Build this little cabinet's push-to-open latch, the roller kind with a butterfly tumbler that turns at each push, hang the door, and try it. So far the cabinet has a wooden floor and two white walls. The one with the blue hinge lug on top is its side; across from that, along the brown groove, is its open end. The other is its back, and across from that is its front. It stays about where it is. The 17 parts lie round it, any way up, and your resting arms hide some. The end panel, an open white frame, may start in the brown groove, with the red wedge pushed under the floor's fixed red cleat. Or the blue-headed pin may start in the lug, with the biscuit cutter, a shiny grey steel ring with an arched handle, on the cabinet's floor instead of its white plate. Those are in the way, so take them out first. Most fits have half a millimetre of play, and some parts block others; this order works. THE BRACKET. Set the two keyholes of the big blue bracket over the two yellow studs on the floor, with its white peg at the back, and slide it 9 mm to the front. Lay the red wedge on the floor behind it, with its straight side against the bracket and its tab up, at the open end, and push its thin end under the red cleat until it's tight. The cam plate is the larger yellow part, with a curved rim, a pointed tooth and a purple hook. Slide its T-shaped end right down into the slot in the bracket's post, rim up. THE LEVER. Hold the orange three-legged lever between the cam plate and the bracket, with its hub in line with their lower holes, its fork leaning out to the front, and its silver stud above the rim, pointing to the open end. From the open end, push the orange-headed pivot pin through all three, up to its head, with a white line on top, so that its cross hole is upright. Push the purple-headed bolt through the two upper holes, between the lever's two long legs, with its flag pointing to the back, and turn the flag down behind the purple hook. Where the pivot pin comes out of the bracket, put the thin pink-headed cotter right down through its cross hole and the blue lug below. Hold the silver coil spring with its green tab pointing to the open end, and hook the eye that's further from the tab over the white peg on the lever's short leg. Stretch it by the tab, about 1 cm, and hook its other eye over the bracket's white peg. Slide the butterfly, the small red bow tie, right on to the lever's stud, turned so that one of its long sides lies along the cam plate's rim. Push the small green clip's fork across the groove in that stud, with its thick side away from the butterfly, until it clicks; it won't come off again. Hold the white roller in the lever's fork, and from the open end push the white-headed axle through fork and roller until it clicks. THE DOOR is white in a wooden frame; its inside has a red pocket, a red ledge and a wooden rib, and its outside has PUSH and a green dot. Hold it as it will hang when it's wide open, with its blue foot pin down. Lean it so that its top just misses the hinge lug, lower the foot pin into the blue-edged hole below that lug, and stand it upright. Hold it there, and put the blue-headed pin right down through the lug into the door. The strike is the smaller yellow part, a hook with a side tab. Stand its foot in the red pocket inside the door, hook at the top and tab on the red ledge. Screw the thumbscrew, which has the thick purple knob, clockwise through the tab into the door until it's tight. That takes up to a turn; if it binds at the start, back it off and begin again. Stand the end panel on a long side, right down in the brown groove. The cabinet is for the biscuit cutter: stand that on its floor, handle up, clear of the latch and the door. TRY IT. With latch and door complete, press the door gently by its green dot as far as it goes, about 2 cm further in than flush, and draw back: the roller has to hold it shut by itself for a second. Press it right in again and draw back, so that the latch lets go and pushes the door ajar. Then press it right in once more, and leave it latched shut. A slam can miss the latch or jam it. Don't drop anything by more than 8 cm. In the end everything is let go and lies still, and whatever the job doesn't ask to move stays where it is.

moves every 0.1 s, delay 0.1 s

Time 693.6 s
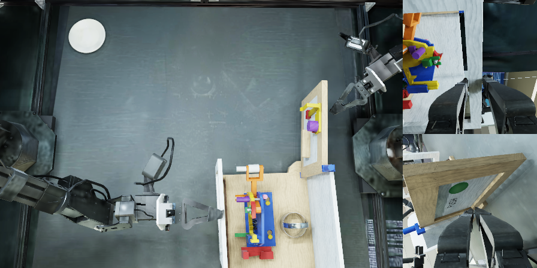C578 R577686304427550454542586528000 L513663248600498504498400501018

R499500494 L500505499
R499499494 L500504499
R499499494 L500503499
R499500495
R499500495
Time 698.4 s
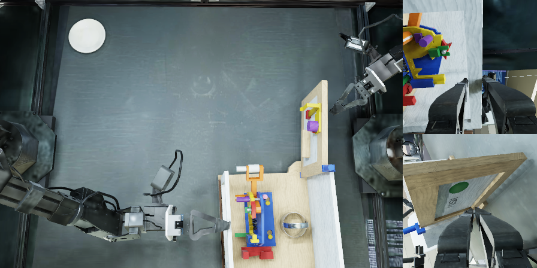C578 R577686304427550454542586528000 L516668242600498503498400502018

R499500495 L500502496
R499500495 L500503495
R499500495 L501504495
R499499496 L501504493
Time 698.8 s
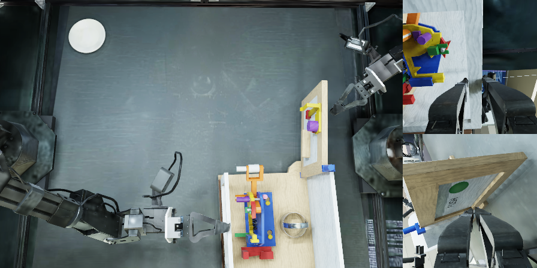C578 R577686304427550454542587528000 L516668241600498504498400502018

R499499496 L500504494
R499500496 L500503497
R499500496 L500504498
R499500496 L500504498
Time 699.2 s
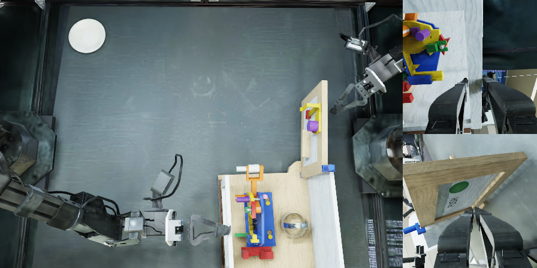C578 R577686304427550454542587527000 L516668240600498504498400502018

R499500496 L500504498
R499500496 L500504498
R499500496 L500504498
R500500496 L500503499
R500500496 L499503499
R499499498
R499499498
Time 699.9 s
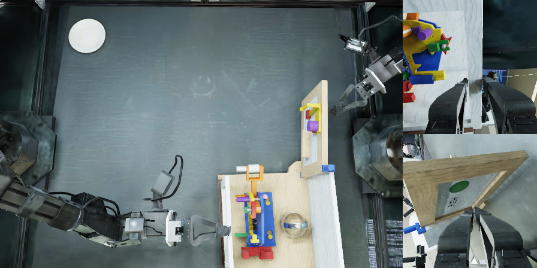C578 R577686303427549453541587526000 L516668240600498504498400501018

R499499498
R500500498
R500500498
R500500498
R500500498
hold
R500499498
R500500498
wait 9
L500502500
L500503500
L500504501
L500504501
L500505501
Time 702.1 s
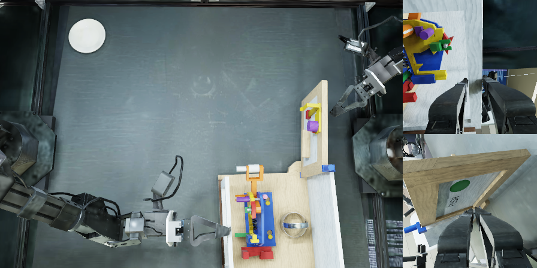C578 R577686303427549453541587526000 L516669240600498504498400501018

L500504501
L500505501
L500505501
L500506501
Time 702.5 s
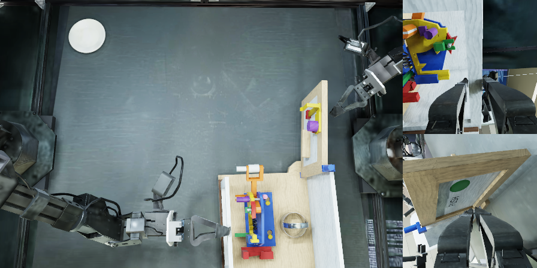C578 R577686303427549453541587526000 L516671240600498504498400501018

L500506501
L500506501
L500506501
L500508501
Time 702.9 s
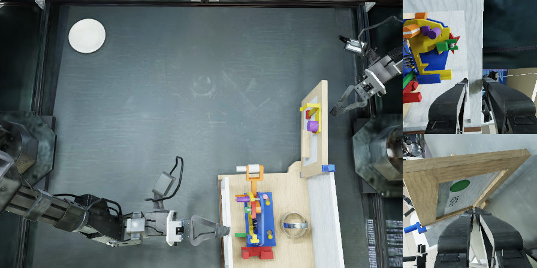C578 R577686303427549453541587526000 L516672240600497504497400501018

L500509501
L500500500500500500490
hold
hold
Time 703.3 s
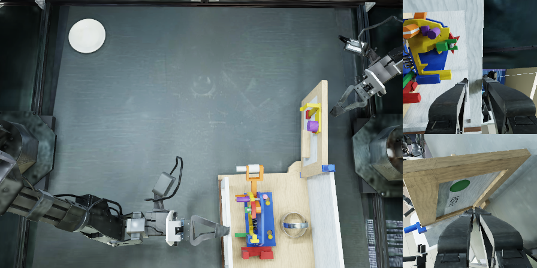C578 R577686303427549453541587526000 L516672240600496504496400501018

hold
R494500500 L501500501500500500514
R489500501 L501499501500500500505
R485500501 L501499501500500500513
R484500502 L502498503500499500508
R484500503500499500500 L497498504500499499506
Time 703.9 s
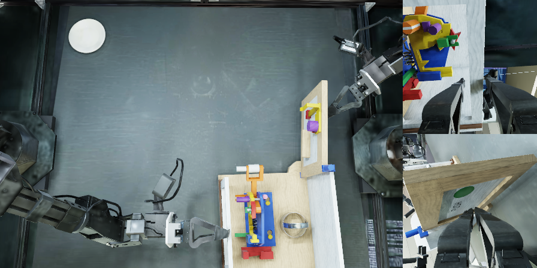C578 R573686302427548452541587526000 L516673238600497502497400501031

R484500504 L491497504
R481500506500497500500 L483498506
R479499506501495500500 L479497505
R476499504501492500500 L475494506
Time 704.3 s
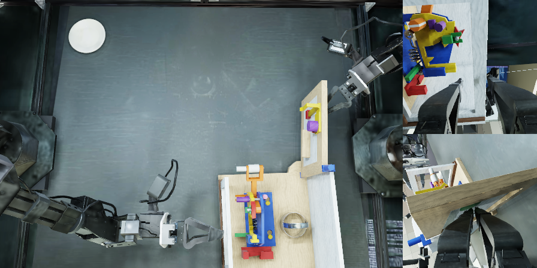C578 R568686302428548450540588527000 L512674238600497502497400500032

R474499503501490500500 L472494506
R470499501501488500500 L481494506
R468499498501487500500 L492494507
R467499495502487500500 L499495508
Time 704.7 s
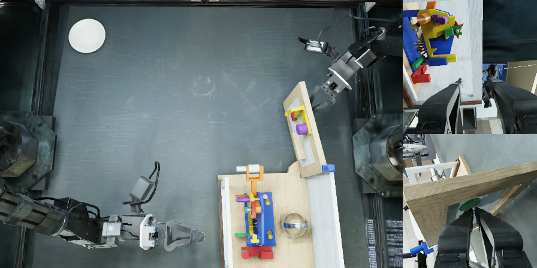C578 R559686302435548440536588531000 L504674237600497501497400500032

R467498492502487500500 L500495509
R467497489501487500500 L501495509
R468497487501487500500 L501495508
R471497486501487501500 L501495508
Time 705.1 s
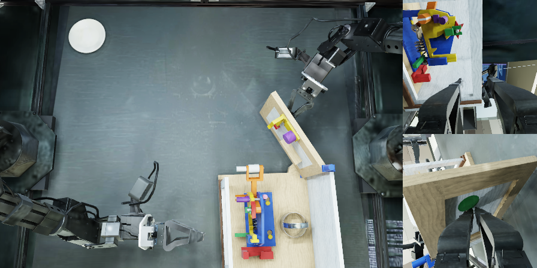C578 R549687297447548430531588537000 L504674237600497501497400500032

R473497485501488501500 L501496509
R476497487501490501500 L501495508
R478497487502491501500 L501495508
R481496489502492501500 L501495508
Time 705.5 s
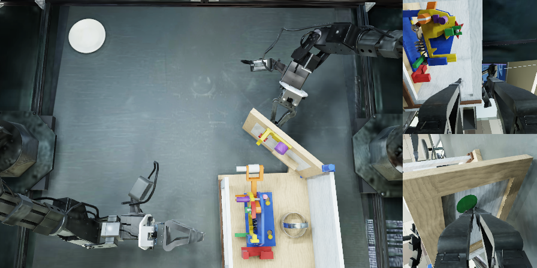C578 R540687291458548423524588541000 L504674237600497501497400500032

R484496490501493501500 L501495508
R489496494501495501500 L501495508
R490496495501496501500 L501495508
R491496496501497501500 L501495508
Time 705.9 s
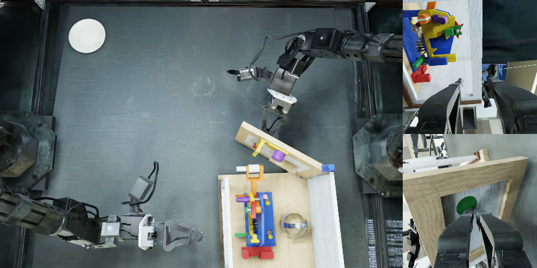C578 R537687287464548420521588543000 L504674237600497501497400500032

R491496496502497501500 L501495508
R491496496502497501500 L501495508
R491496496502497501500 L501497508
R491496495501496501500 L501498506
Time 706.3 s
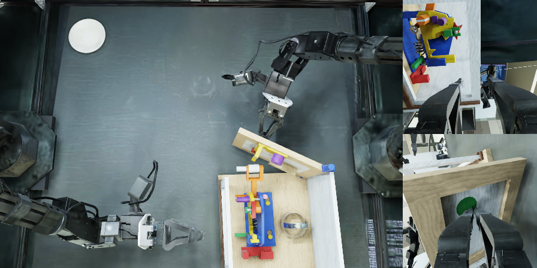C578 R536687285467548419520588544000 L504673238600496502496400501032

R493496497501497501500 L501498504
R494495500 L500500502
R495496502
R496496502
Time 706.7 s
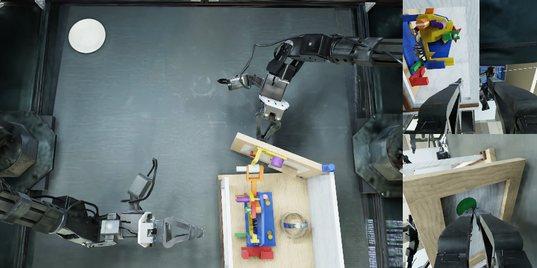C578 R535687283469548418519588544000 L504672239600496503496400501032

R496496502
R496496502
R496496503
R496496502
R496496502
R496496502
R496495502
R496495502
R496496502
R496495502
R496496502
R495496502
R495496502
R496495502
R496495502
R496495502
R496496502
R496495502
R496496502
R496496502
R497496502
R497496501
R497496501
R496496499501499502505
R495496496502498502500
R494496495502497502500
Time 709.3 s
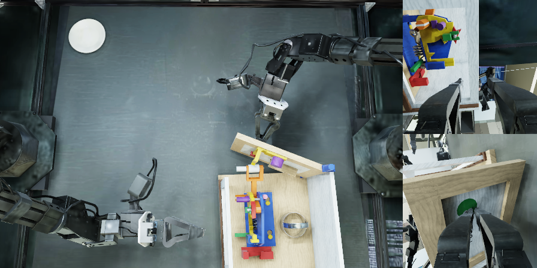C578 R534687283470548418518588544000 L504672239600496503496400501032

R494495494501497501500
R493496494501497501500
R494497495501497501500
R495497494501497501500
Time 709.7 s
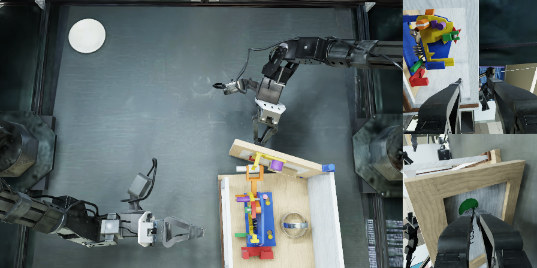C578 R533686281472548417516588545000 L504672239600496503496400501032

R495496494501497501500
R495497495
R494497495501497500500
R494497494501497500500
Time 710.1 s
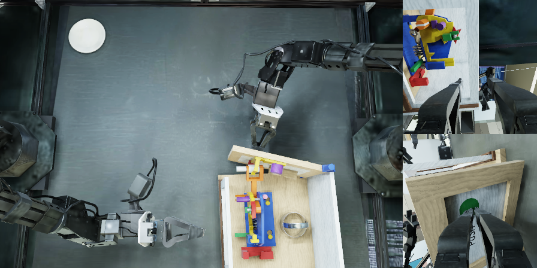C578 R532686279475548416515588546000 L504672239600496503496400501032

R495497494501497501500
R494497494500497501500
R494496490500496501500
R494496491500497501500
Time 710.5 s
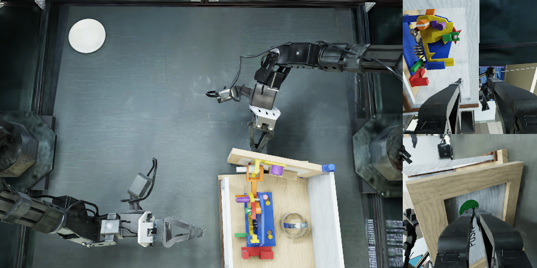C578 R532686277478548415514588546000 L504672239600496503496400501032

R495496490501496501500
R494496490501496501500
R495496490501496502500
R495497490500496502500
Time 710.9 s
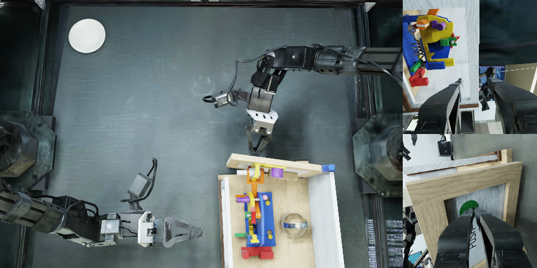C578 R531686275481549415512587547000 L504672239600496503496400501032

R495497489500496501500
R495497489500496501500
R495496488501495501500
R495496489501496502500
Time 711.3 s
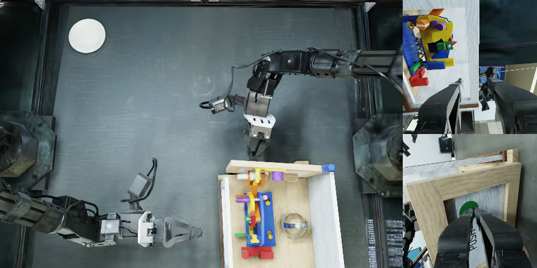C578 R531686273484548414511587547000 L504672239600496503496400501032

R496496488500496502500
R496496489500496501500
R497497489500496501500
R497496489501496501500
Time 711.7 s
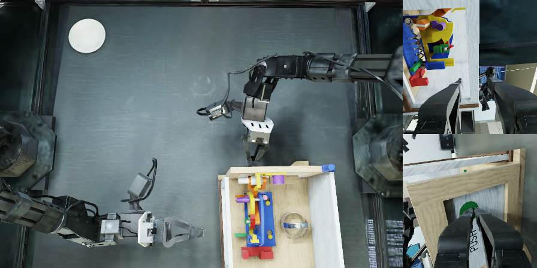C578 R530686270487548413509587548000 L504672239600496503496400501032

R497496489501496501500
R497497490500496501500
R498497490500496501500
R498496491500497502500
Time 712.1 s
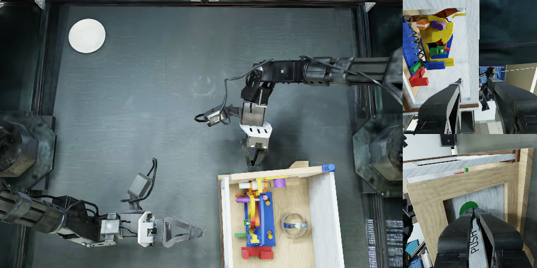C578 R530686268490548413507587548000 L504672239600496503496400501032

R498496491500497502500
R498496490500497502500
R498496490501496502500
R499496490500496502500
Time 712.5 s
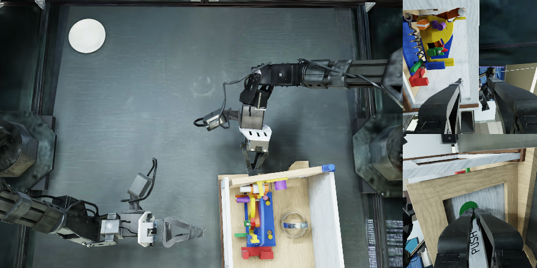C578 R531686266492548413506588548000 L504672239600496503496400501032

R499497491500496502500
R499497491500496501500
R499496490501496502500
R499497489501496502500
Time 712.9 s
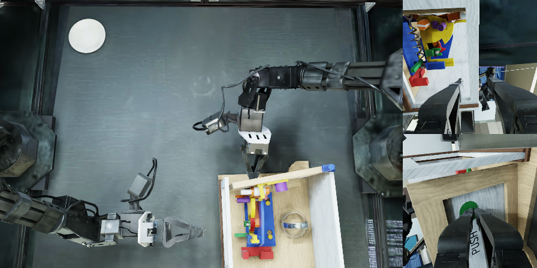C578 R531686265494548413505588548000 L504672239600496503496400501032

R500496487500495501500
R499497487500496501500
R499496488500496501500
R499497488500496501500
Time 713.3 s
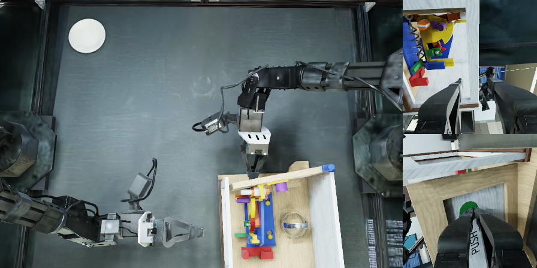C578 R531686265495549413504587548000 L504672239600496503496400501032

R499497487500496501500
R500496488500497501500
R500496488500497501500
R500496488500497501500
R500496488500497501500
R499496490
R499497492500499501500
R498497494500500501500
R498497496
R498496499500502501500
R498496501
R498496503500503501500
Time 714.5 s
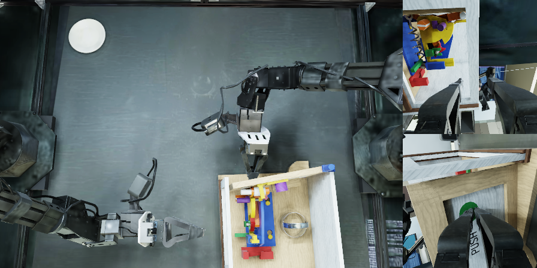C578 R531686265495549413504587548000 L504672239600496503496400501032

R498496505500504501500
R498496507500504501500
R498496507500504501500
R498496507500504501500
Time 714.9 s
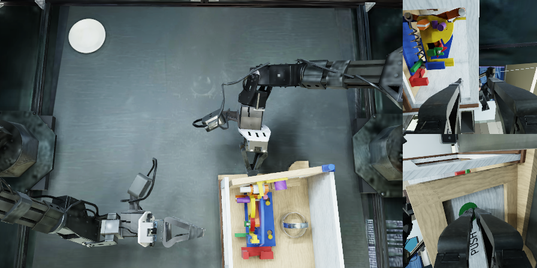C578 R530686267492548413507588548000 L504672239600496503496400501032

R499496508500504501500
R499496508501504501500
R499495508501504502500
R499495507501503502500
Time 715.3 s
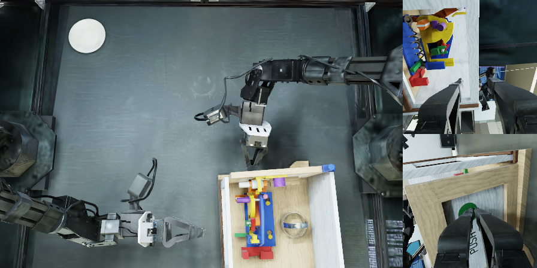C578 R530687269489548413509588547000 L504672239600496503496400501032

R500495507501503502500
R500495507501503502500
R500495508501504502500
R499495510501505502500
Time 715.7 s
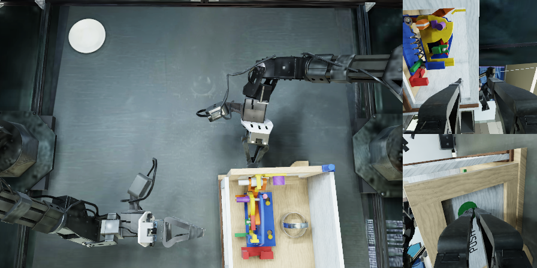C578 R530687270487548413510588547000 L504672239600496503496400501032

R499495511501505502500
R499495510501504502500
R500495510501504502500
R500495511501504502500
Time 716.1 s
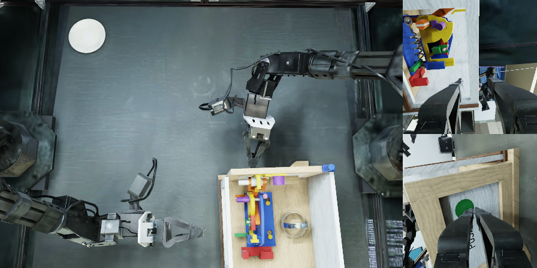C578 R531687273483548414512588546000 L504672239600496503496400501032

R499495510501504502500
R499495508501503502500
R499495504501502502500
R499495503
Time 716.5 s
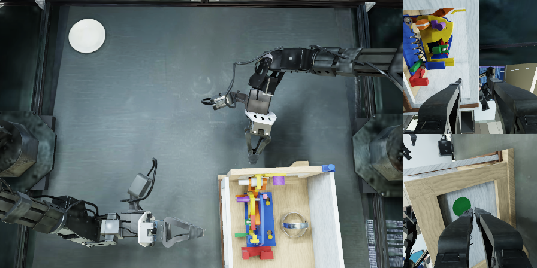C578 R531687275481548414513588546000 L504672239600496503496400501032

R499495503
R499495503
R499495503
R499495503
R499497502
R499498501
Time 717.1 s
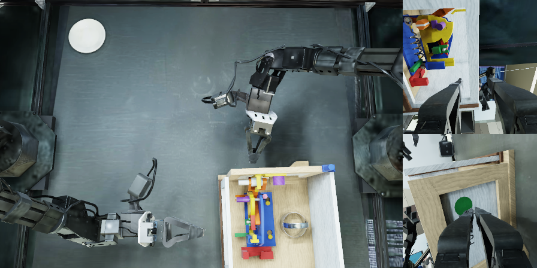C578 R531685275480548415513588547000 L504672239600496503496400501032

hold
hold
hold
hold
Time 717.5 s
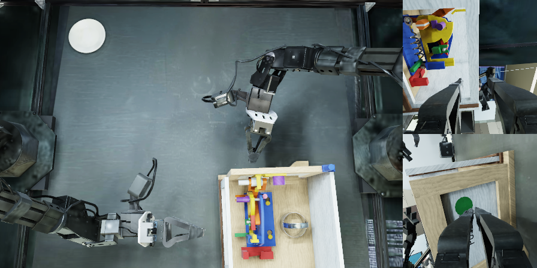C578 R531685275480548415513588547000 L504672239600496503496400501032

hold
hold
hold
hold
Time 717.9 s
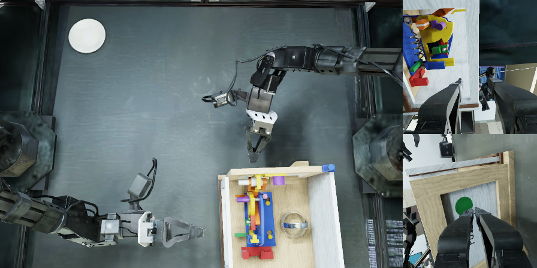C578 R531685275480548415512588547000 L504672239600496503496400501032

hold
hold
hold
R500500498500499500500
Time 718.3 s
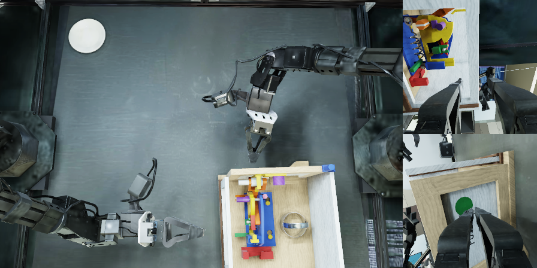C578 R531685275480548415512588547000 L504672239600496503496400501032

R499499495500498501500
R498499492500497500500
R498500491500496500500
R497500489501495500500
R496500491501495500500
R497500491500496500500
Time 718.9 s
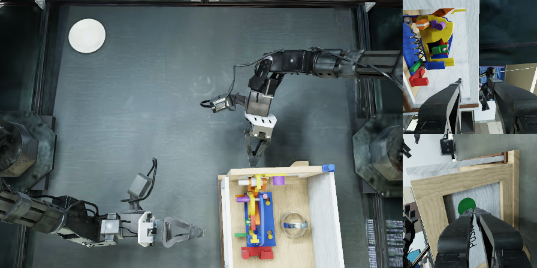C578 R530685273483549414509587548000 L504672239600496503496400501032

R497501491500496500500
R497502492500496499500
R497501491500496499500
R498502492500496499500
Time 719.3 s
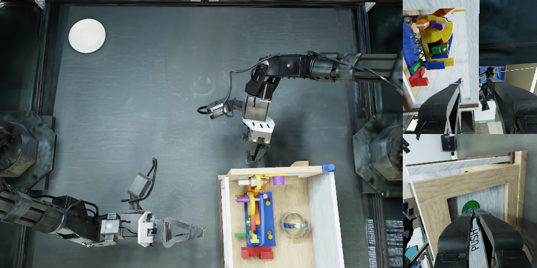C578 R530685270486549414507587548000 L504672239600496503496400501032

R499502492500496499500
R499501491500496499500
R499502489500496499500
R499502488499496499500
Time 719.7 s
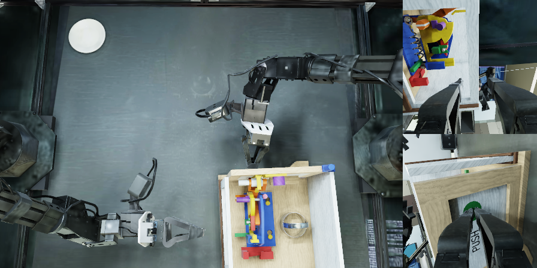C578 R530685269487549414506587549000 L504672239600496503496400501032

R499502488500495499500
R500502488499495499500
R500501488500495499500
R500501488500496499500
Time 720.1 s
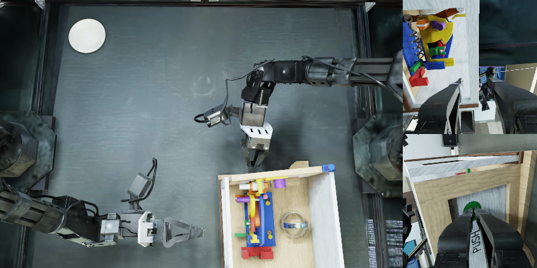C578 R530685267490549414505587549000 L504672239600496503496400501032

R500502488499496499500
R500502489499496499500
R500501489500496499500
R501502488500495499500
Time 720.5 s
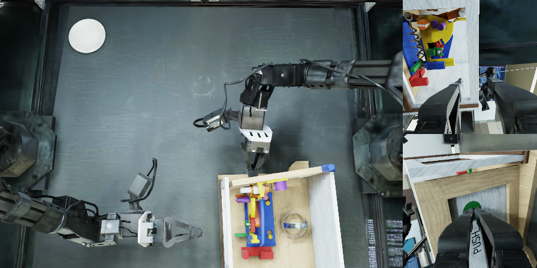C578 R530685265492549413504587549000 L504672239600496503496400501032

R501501488500495499500
R501501487499495499500
R501502485499495499500
R501502486499495499500
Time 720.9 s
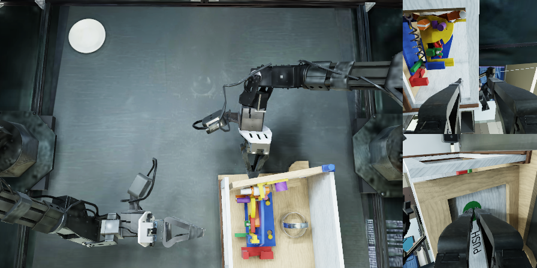C578 R530685265493549413503587549000 L504672239600496503496400501032

R501502486499495499500
R501501486499495499500
R501501486499495499500
R501501486500496499500
R501502486499496499500
R501501487500496499500
R501501486499496499500
R501501488499497499500
R500501491
R500501493499499499500
R500501495
R500501497499500499500
R499501500499501499500
R499501502499502499500
R499501503499503499500
R499501504499503499500
R499501504500503499500
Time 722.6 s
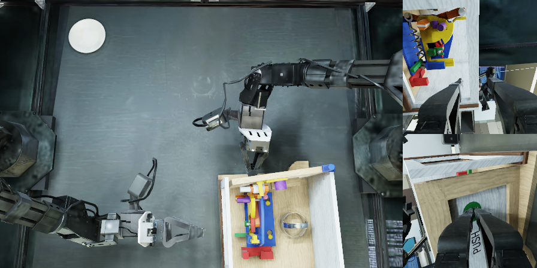C578 R530685267491549413504587549000 L504672239600496503496400501032

R499501505500503499500
R499501506500503499500
R500500505500503499500
R501500504
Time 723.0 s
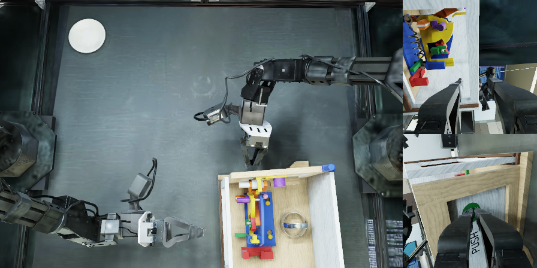C578 R530685269488549414506587549000 L504672239600496503496400501032

R501500504499503499500
R501500505499503499500
R501500505500503499500
R502500505500502500500
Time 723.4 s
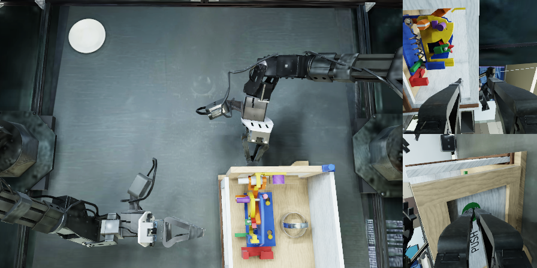C578 R530685271485549414508587548000 L504672239600496503496400501032

R502499506500503500500
R503500506500503500500
R502500507500503500500
R502500508500504499500
